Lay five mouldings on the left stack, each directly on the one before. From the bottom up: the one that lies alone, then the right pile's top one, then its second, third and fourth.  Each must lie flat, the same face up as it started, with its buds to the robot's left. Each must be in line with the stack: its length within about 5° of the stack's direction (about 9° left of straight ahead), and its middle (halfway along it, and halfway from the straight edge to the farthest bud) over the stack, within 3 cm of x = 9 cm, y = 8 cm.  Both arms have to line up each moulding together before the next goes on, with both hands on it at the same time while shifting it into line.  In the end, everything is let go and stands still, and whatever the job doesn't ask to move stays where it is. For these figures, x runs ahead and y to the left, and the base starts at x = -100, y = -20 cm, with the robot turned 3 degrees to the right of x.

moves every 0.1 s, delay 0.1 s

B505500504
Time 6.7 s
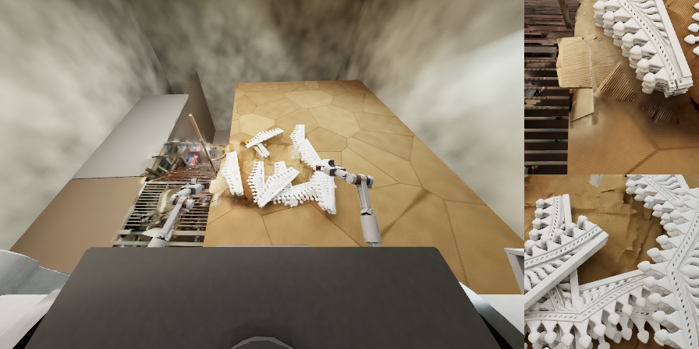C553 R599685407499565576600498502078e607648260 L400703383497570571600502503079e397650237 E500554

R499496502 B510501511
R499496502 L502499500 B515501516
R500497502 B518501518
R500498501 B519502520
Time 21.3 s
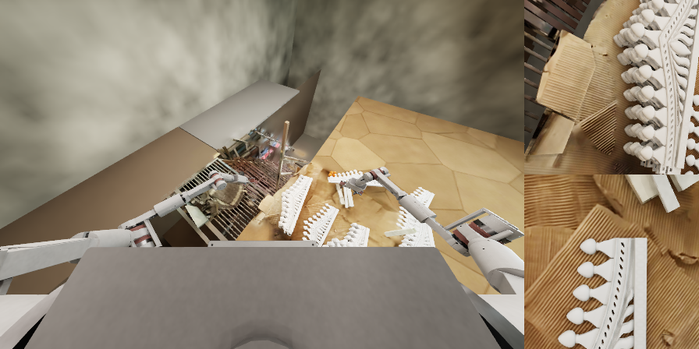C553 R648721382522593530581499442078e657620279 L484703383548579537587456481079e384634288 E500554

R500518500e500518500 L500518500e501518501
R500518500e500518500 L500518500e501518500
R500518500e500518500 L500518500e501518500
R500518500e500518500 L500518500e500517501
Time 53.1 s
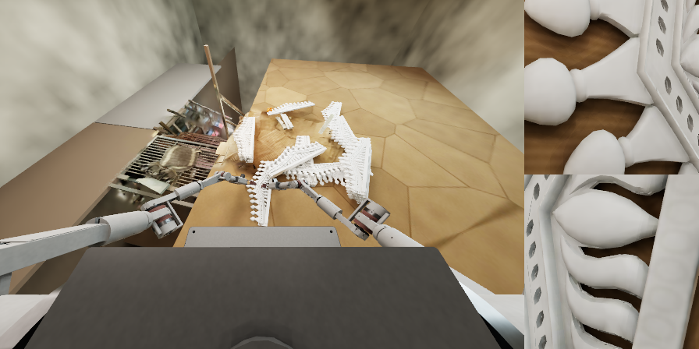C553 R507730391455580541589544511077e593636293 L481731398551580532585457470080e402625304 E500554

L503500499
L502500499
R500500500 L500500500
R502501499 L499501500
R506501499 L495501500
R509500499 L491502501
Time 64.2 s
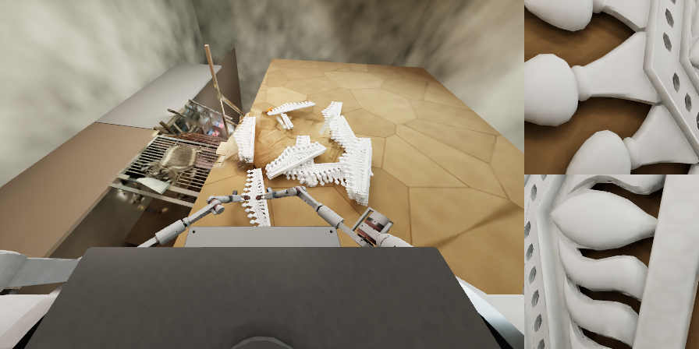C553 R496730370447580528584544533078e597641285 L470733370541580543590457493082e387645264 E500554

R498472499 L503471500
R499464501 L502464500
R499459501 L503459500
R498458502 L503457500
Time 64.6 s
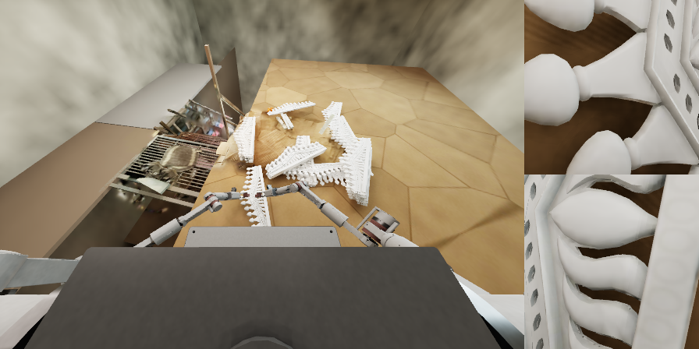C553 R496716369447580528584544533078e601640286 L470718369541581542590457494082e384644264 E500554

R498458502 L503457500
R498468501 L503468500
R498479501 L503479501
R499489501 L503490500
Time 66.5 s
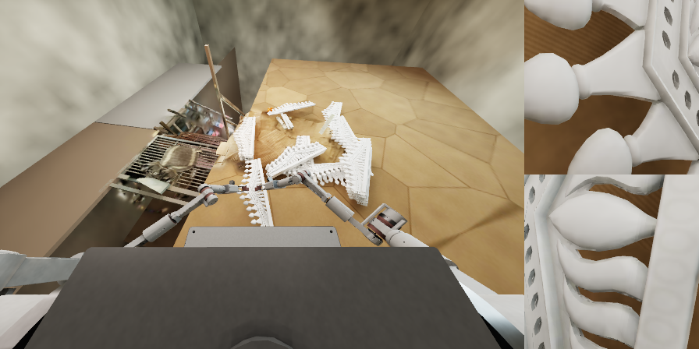C553 R496701371447580529584544533078e604638289 L470704370541580543590457493082e381643266 E500554

L502500499 B516507499
L502500499 B517508499
R498499499 L503500499 B517509500
L503500500 B518509500
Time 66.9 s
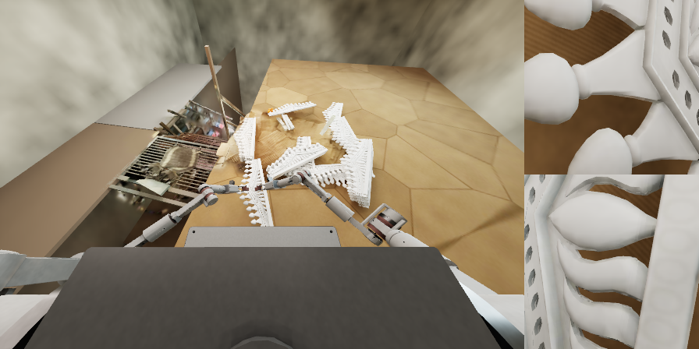C553 R496701371447580529584544533078e605638289 L470704370541580543590457493082e381643266 E500554

L502500500 B518509500
L502500499 B518508499
L502500499 B518508499
L503499499 B517508499
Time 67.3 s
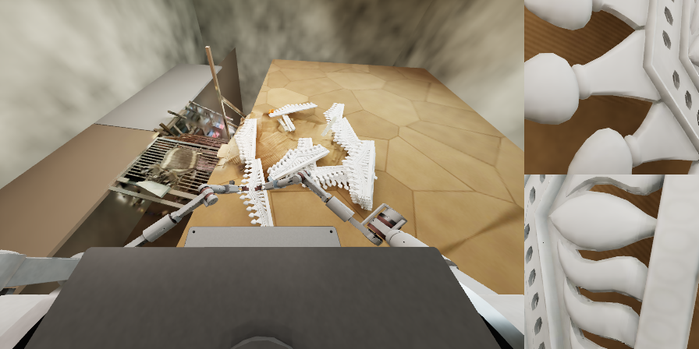C553 R496701371447580529584544533078e605638289 L470704370541580543590457493082e381643266 E500554

L503499499 B517508500
L503500500 B517508500
L502500500 B518508500
L502500499 B518508500
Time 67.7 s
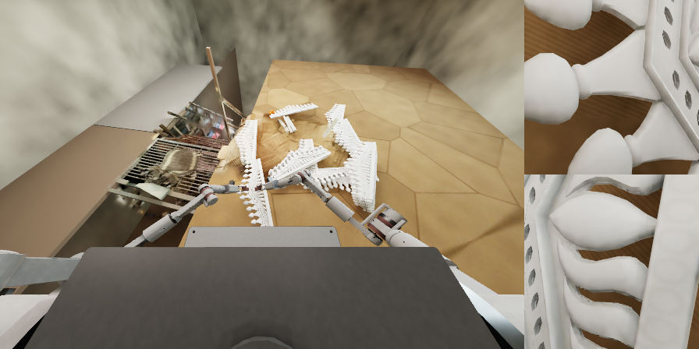C553 R496701371447580529584544533078e605638289 L470704370541580543590457493082e382643266 E500554

L503500499 B518509499
L503500499 B518509499
L502500499 B517509499
L502500499 B517508499
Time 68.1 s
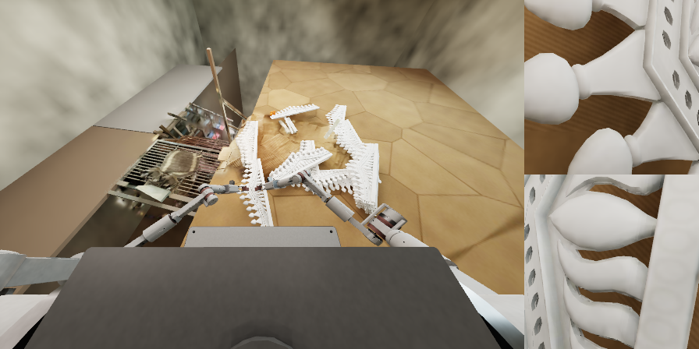C553 R496701371447580529584544533078e605638289 L470704370541580543590457493082e382643266 E500554

L503500500 B517508500
L503500500 B517508500
L502500499 B518508500
L502500499 B518508499
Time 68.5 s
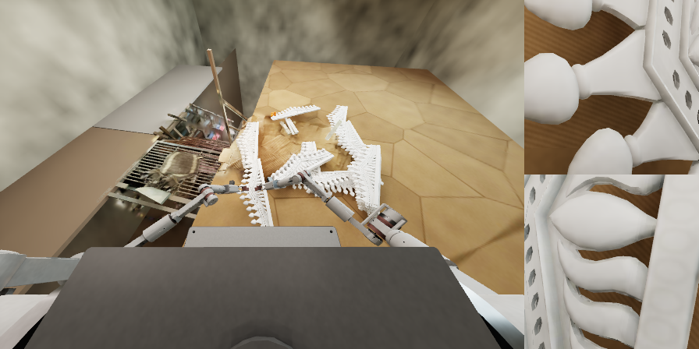C553 R496701371447580529584544533078e605638289 L470704370541580543590457493082e382643266 E500554

L503500499 B518508499
L503500500 B518508499
L502500500 B517509500
L502500499 B517509500
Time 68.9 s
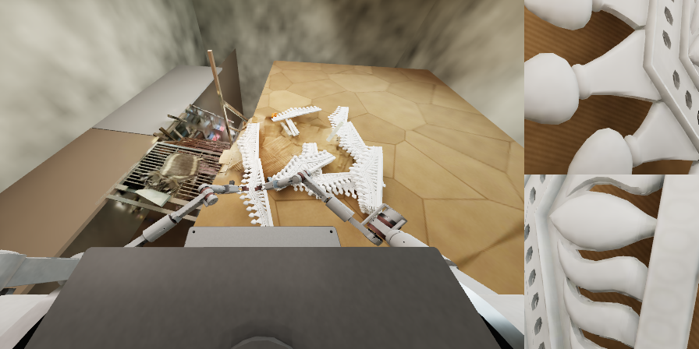C553 R496701371447580529584544533078e605638289 L470704370541580543590457493082e381643266 E500554

L503499499 B517509499
L503500499 B518508499
L502500500 B518508500
L502500500 B518508500
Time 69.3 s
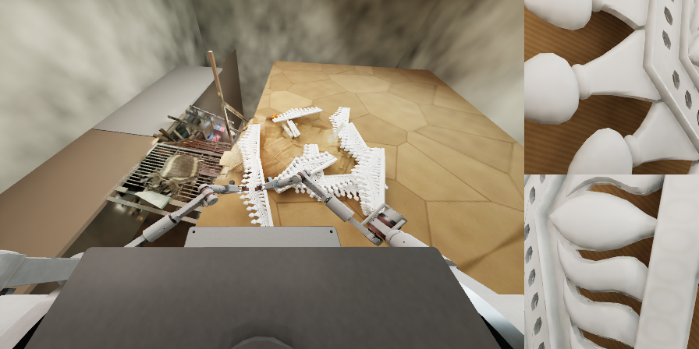C553 R496701371447580529584544533078e605638289 L470704370541580543590457493082e381643266 E500554

L503500499 B518508499
L503499499 B517508499
L502500499 B517508499
L502500499 B517508500
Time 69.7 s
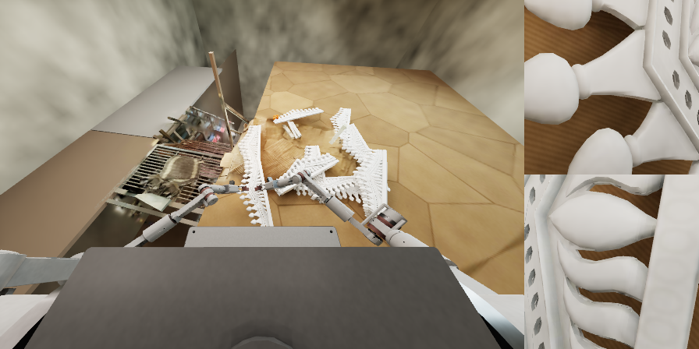C553 R496701371447580529584544533078e605638289 L470704370541580543590457493082e382643266 E500554

L503500500 B518508500
L503500500 B518508499
L502500499 B518509499
L502499499 B517509499
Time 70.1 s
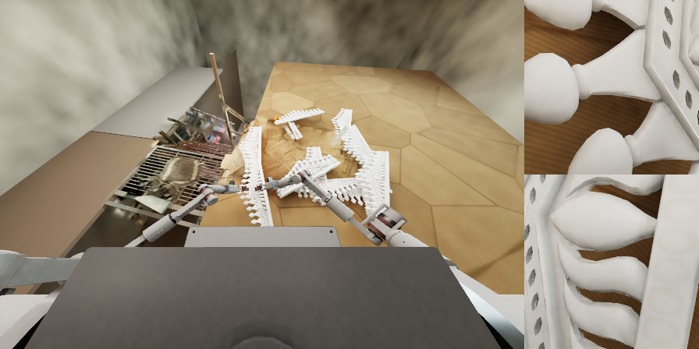C553 R496701371447580529584544533078e605638289 L470704370541580543590457493082e381643266 E500554

L503500500 B517509500
L503500500 B517508500
L502500499 B518508499
L503500499 B518508499
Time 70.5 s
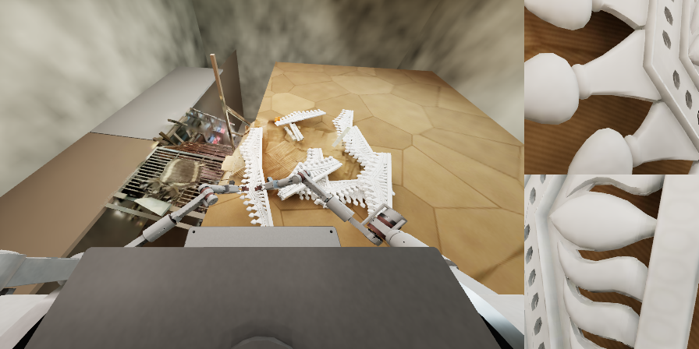C553 R496701371447580529584544533078e605638289 L470704370541580543590457493082e382643266 E500554

L503500500 B518508500
L502500499 B518508500
L502499499 B517508499
L503500499 B517508499
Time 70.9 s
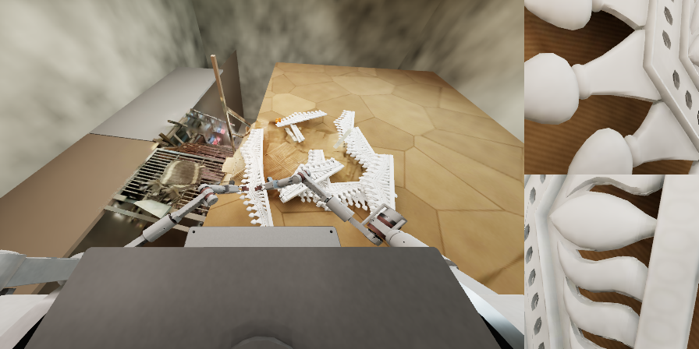C553 R496701371447580529584544533078e605638289 L470704370541580543590457493082e381643266 E500554

L503500499 B517509500
L502500500 B517509500
L502500500 B518509499
L503500499 B518508499
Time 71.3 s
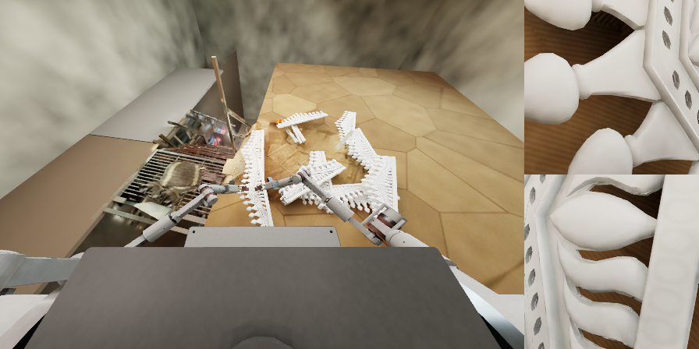C553 R496701371447580529584544533078e605638289 L470704370541580543590457493082e382643266 E500554

L503500499 B518508500
L502500499 B518508499
L502500499 B517508499
L503500500 B517508499
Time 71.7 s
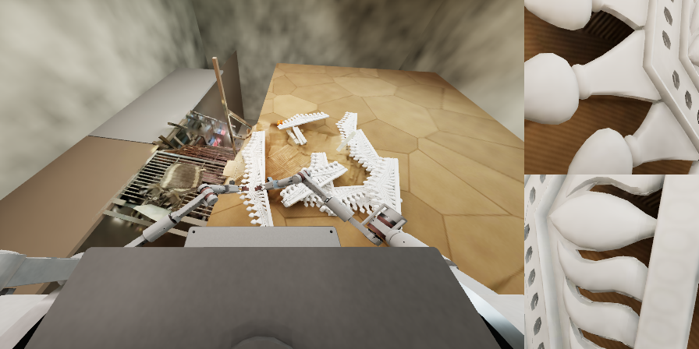C553 R496701371447580529584544533078e605638289 L470704370541580543590457493082e382643266 E500554

L503500500 B517508500
L502500499 B518508500
L502499499 B518508500
L503500499 B518509499
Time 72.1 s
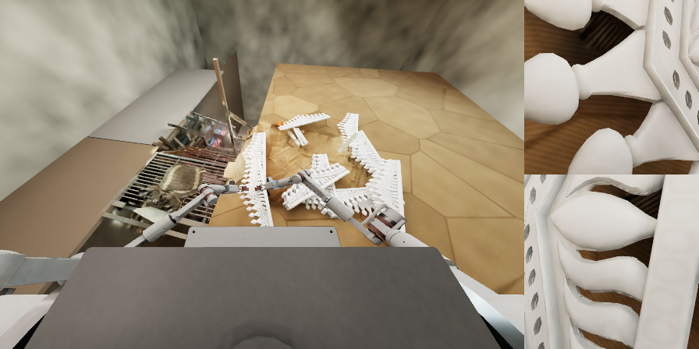C553 R496701371447580529584544533078e605638289 L470704370541580543590457493082e382643266 E500554

L503500500 B518509499
L502500500 B517509499
L502500499 B517508500
L503500499 B517508500
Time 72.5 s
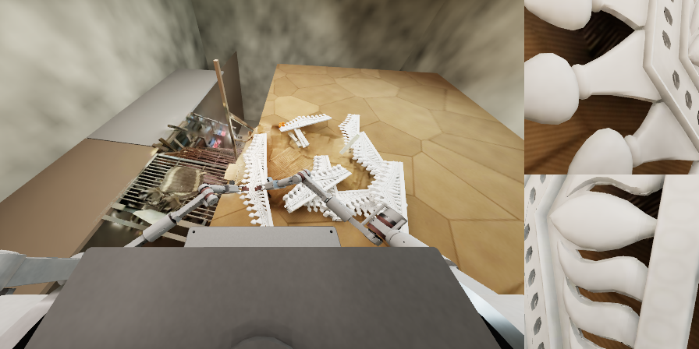C553 R496701371447580529584544533078e605638289 L470704370541580543590457493082e382643266 E500554

L503500499 B517508500
L502500500 B518508499
L502500499 B518508499
L502500499 B518508499
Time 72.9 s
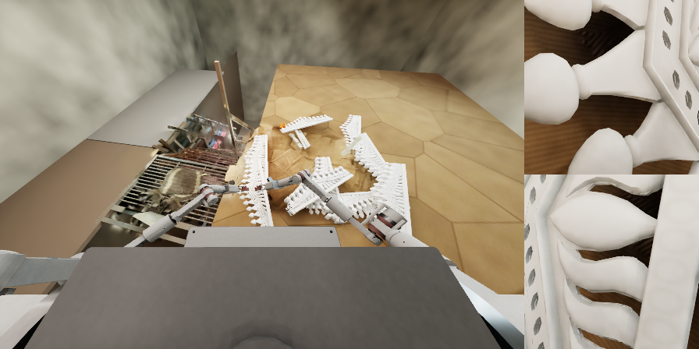C553 R496701371447580529584544533078e605638289 L470704370541580543590457493082e382643266 E500554

L503500500 B518508500
L503499500 B517509499
L502499499 B517509499
L502500499 B517509500
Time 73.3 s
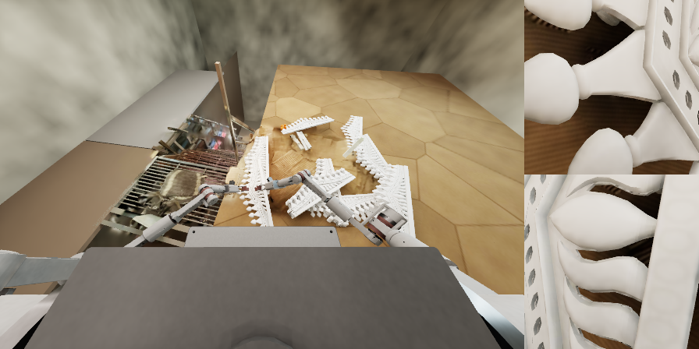C553 R496701371447580529584544533078e605638289 L470704370541580543590457493082e382643266 E500554

L503500499 B518508500
L503500499 B518508499
L503500500 B518508499
L502500500 B518508499
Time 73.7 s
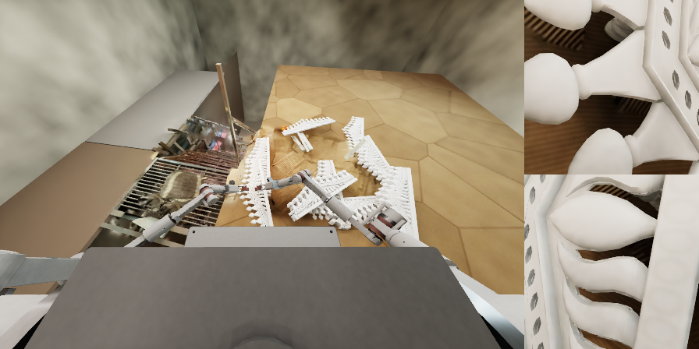C553 R496701371447580529584544533078e605638289 L470704370541580543590457493082e381643266 E500554

L502500499 B517508499
L503500499 B517508500
L503500500 B517508500
L502499500 B517508500
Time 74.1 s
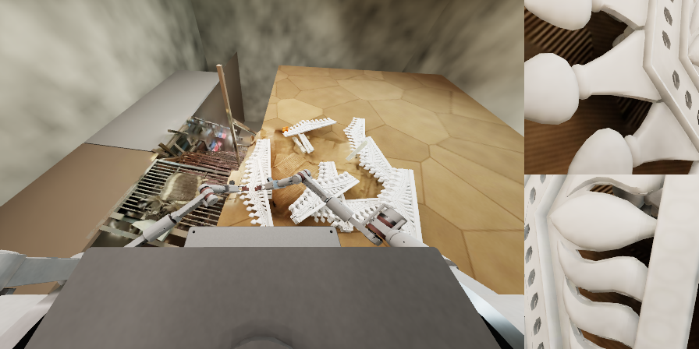C553 R496701371447580529584544533078e605638289 L470704370541580543590457493082e381643266 E500554

L502499499 B518509500
L503500499 B518509499
L503500499 B518509499
L503500500 B518508499
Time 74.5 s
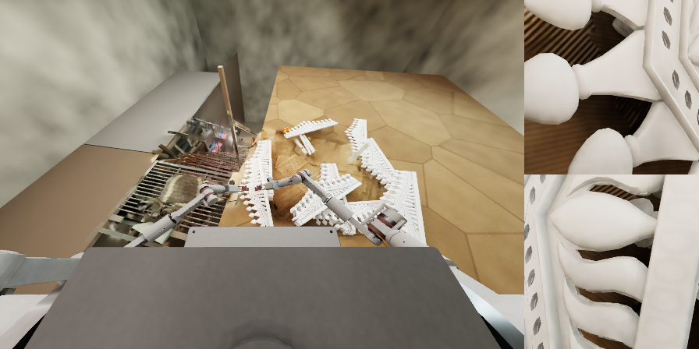C553 R496701371447580529584544533078e605638289 L470704370541580543590457493082e382643266 E500554

L502500500 B517508499
R498499500 L502500499 B517508500
L503500499 B517508500
L503500499 B518508499
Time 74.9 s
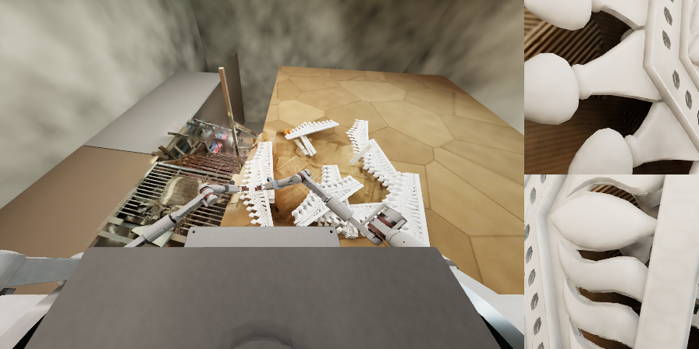C553 R496701371447580529584544533078e605638289 L470704370541580543590457493082e382643266 E500554

L502500499 B518508499
L502499499 B518508500
L503499500 B518509500
L503500500 B517509499
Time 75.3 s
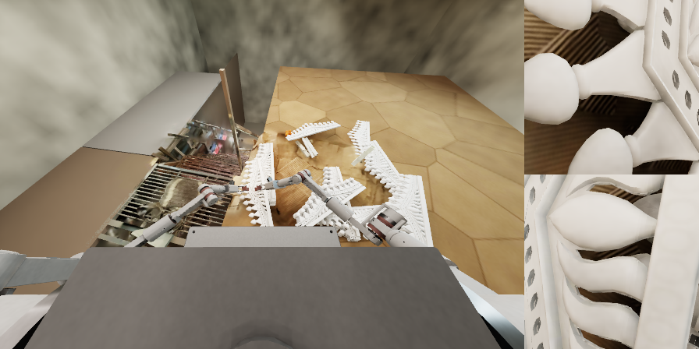C553 R496701371447580529584544533078e605638289 L470704370541580543590457493082e381643266 E500554

L502500499 B517509499
L502500499 B517508500
R498499500 L503500499 B517508500
L503500500 B518508499
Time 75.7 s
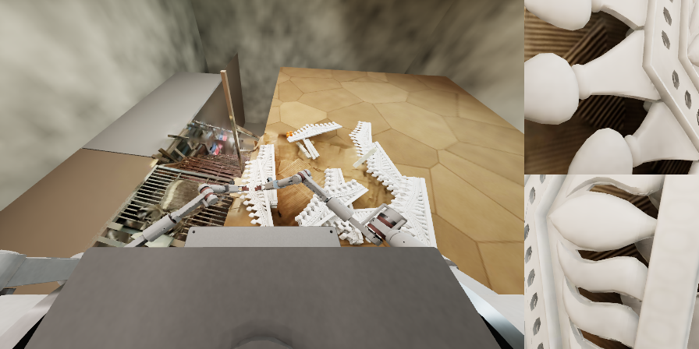C553 R496701371447580529584544533078e605638289 L470704370541580543590457493082e381643266 E500554

L502500500 B518508499
L502500499 B518508499
L503500499 B518508500
R498499499 L503500499 B517508500
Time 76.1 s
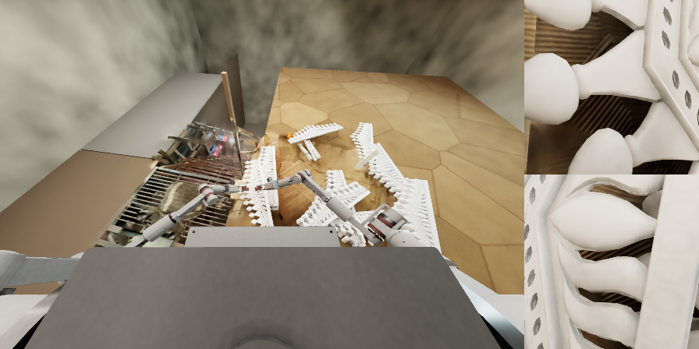C553 R496702371447580529584544533078e605638289 L470704370541580543590457493082e382643266 E500554

L502500500 B513506500
R498499500 L502500499 B508505500
R498499500 L503500499
L502500500
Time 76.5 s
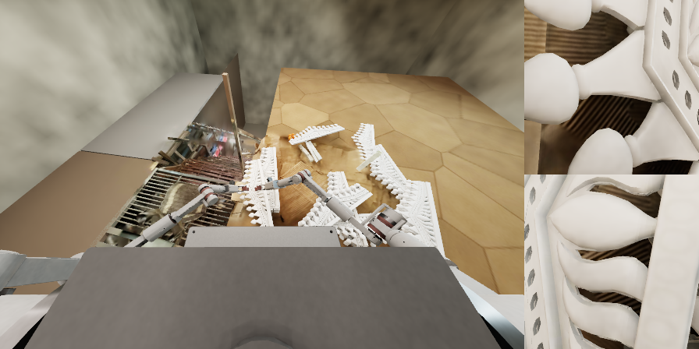C553 R496701371447580529584544533078e605638289 L470704370541580543590457493082e382643266 E500554

L502499500
L503500499
L503500499
R502500505 L506500505
R506500510500501501500 L510501511500501499500
R512500520500503501500 L517500522500503499500
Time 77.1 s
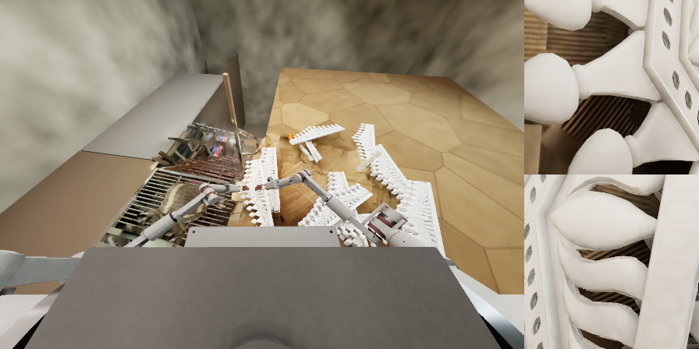C553 R498702373447580529584544532078e605637290 L472704372542580543590457493082e384642270 E500554

R518501528500503500500 L522501530500503500500
R520501530501503500500 L524499534500503499500
R520501531501503501500 L525499533500503499500
R520501531500503501500 L524499534501503500500
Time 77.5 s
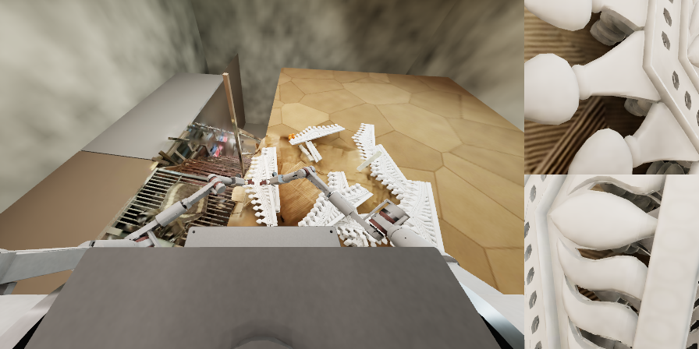C553 R506703385448579531585544529078e606635294 L480705386544581540590457489082e391638282 E500554

R521501531500504500500 L525499534500504499500
R520500530500504500500 L524499534500503499500
R510500517e499494509 L514498520e511486522
R510500518500502500500 L515499518500502500500
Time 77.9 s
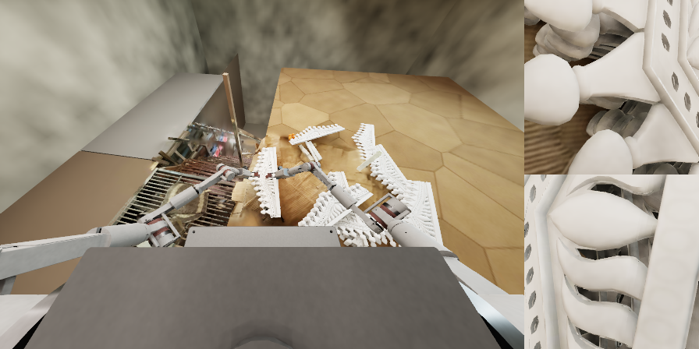C553 R514703396450579534586544525078e606632298 L488705398546580539589457485082e400631295 E500554

R508499514e498496506 L511501514e509486519
R510499517500502500500 L515498520500502499500
R516501527500503501500 L521501529500503499500
R519501531500503501500 L525498533501503500500
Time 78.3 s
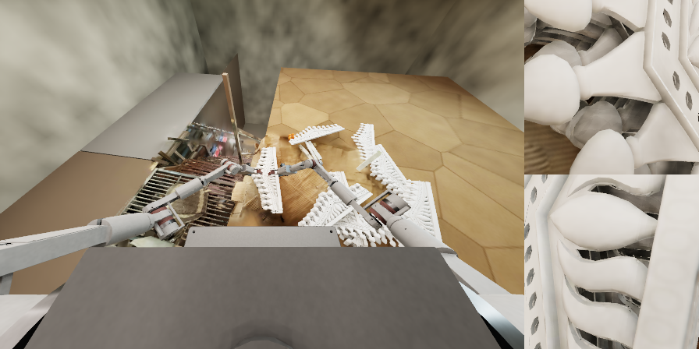C553 R520704405451580535587544522078e605629302 L494707407547580537588457481081e408623305 E500554

R519501530500503500500 L524499532500503500500
R512503520 L517501522
R505505510501501500500 L510504512501500499500
R501508504502501500500 L506508504
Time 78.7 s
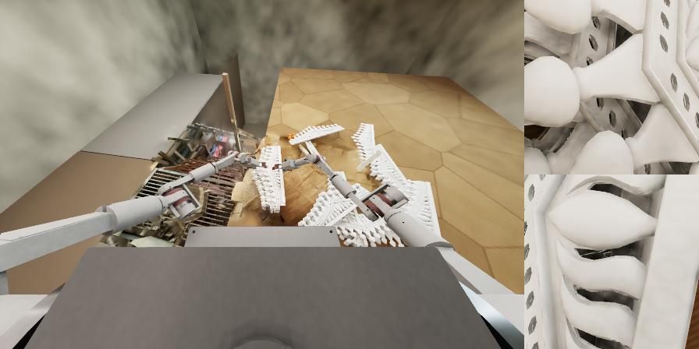C553 R526706414452580537588544519078e602626306 L500708418548580536587457478081e421613315 E500554

R499510500 L503509500501500500500
R500509499 L499507499
R502506500 L497507499
R497503500 L493504500
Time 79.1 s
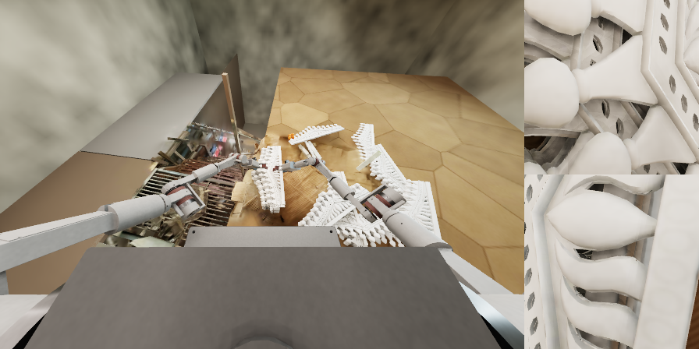C553 R526709414452579539588544520078e600626305 L500711418549579537587457477080e423612315 E500554

R492502500 L491501499e485504501
R489501500 L489501500e483503501
R488500500 L488502500
R488500500 L488501501
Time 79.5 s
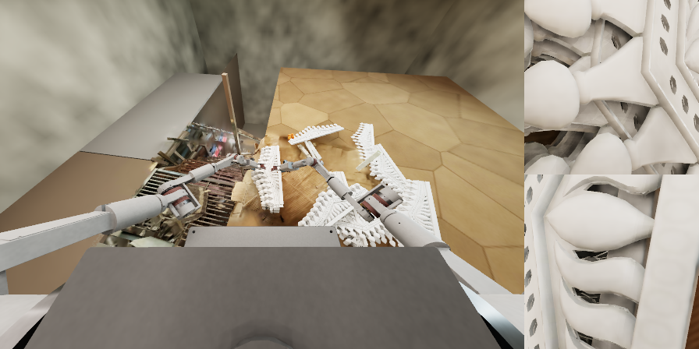C553 R522709414452578539587544520078e598626306 L496710418549579537587457478079e419612315 E500554

R488500500 L488502500
R490500500 L491502500
R492500500 L493501499
R498501501 L495501499
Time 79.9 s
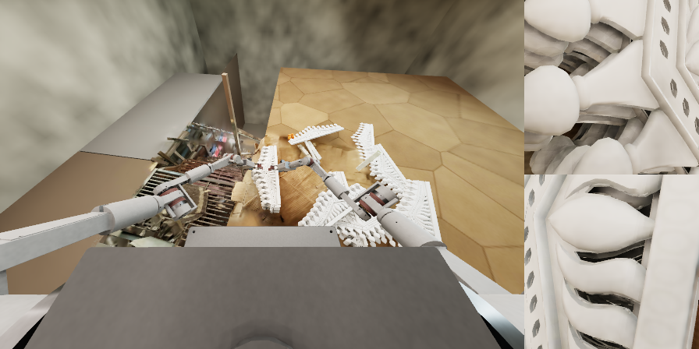C553 R518709414451578539587544520078e595626306 L492710418549579537587457477079e415613315 E500554

R502501501 L496503500
R505500500 L494501500
R508499500 L492499500
R508493500 L492494500
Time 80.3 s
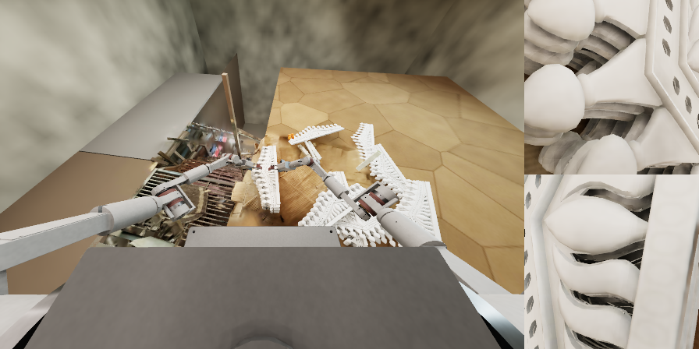C553 R519709415452578539587544520077e596626307 L490710418549579537587457477079e412614314 E500554

R508487500 L493488499
R505481500 L495482500
R503476501499500500500 L498478500498500500500
R501481501 L499482500
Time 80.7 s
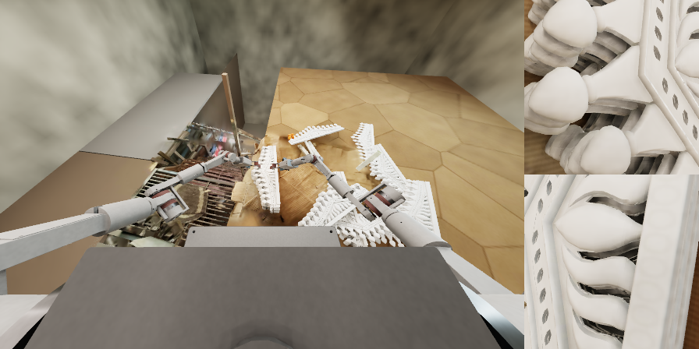C553 R521701414451579538587545519077e600625306 L488703417549580535587456479079e407615314 E500554

R501487502499500500500e500500501 L499487501
R501494500e497501500 L499495500
R500498501
hold
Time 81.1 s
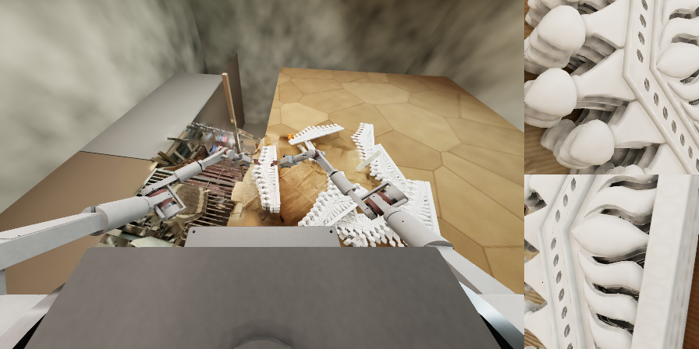C553 R522697415451579537587545518077e602625307 L488699418549579536587455479079e405614314 E500554

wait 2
B499496494
B497492489
B496489485
B494486483
B494485481
